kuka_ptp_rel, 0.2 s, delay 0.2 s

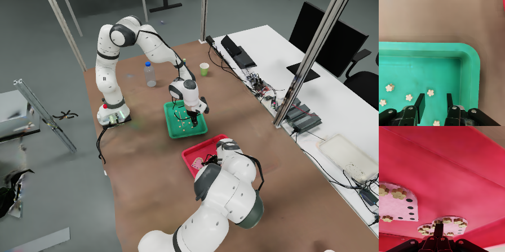R joints 11 39 26 -118 48 139 44, 370 -85 23, -42 57 -70, -80 -60 -1, 0. L joints -9 21 -30 -131 28 150 -51, 430 194 69, 9 0 -100, -15 -99 -1, 33. Camera 48 -609 1196, 24 56 -79, 92 -40 0

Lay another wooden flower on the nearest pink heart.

R: GRIP(0.5)
L: PTP_REL {A1 -0.22, A2 1.00, A3 0.23, A4 0.50, A5 0.14, A6 -0.02, A7 0.04}
L: GRIP(33.3)
